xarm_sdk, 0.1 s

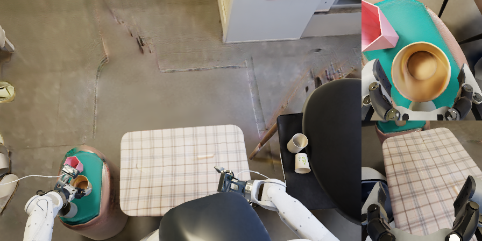R 306 -85 209, 34 87 -37, 94 -34 6, 108. L 375 483 40, 55 -33 -77, -50 -86 0, 111. Camera 58 41 1375, 41 -2 -91, -7 -100 -1
right.set_servo_cartesian([305.6, -84.5, 209.4, 170.0, -68.1, 79.6])
right.set_gripper_position(726)
left.set_servo_cartesian([374.7, 483.4, 40.2, 179.7, -39.9, -30.1])
left.set_gripper_position(748)

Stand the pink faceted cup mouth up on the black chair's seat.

right.set_servo_cartesian([305.6, -84.5, 209.4, 169.9, -68.2, 79.7])
right.set_gripper_position(733)
left.set_servo_cartesian([374.5, 484.6, 39.8, 179.8, -39.8, -30.1])
left.set_gripper_position(768)
